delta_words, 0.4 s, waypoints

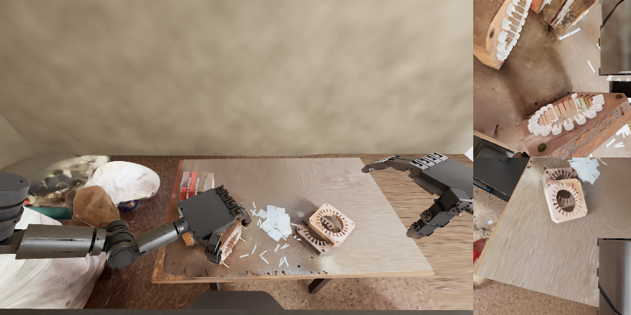R 475 498 312, -14 99 -9, -32 -13 -94, 162, tips -100 4 163, -213 -171 119, -192 -197 120, -52 -80 41, -34 -101 43. L -41 649 297, -3 100 -3, 27 3 96, 99, tips -104 10 160, -159 142 142, -131 158 145, -47 84 40, -29 104 40. Base. Camera 758, 0 70 72, 100 -1 0

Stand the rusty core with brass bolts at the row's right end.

R right 0 tipaway 0t500500500i501501501m500500500r500500499l500500500 L right 2 up 1 away 3 ccw 1 tipleft 1 close 19t500498500i501499500m501499500r500500499l500500499 B501501500
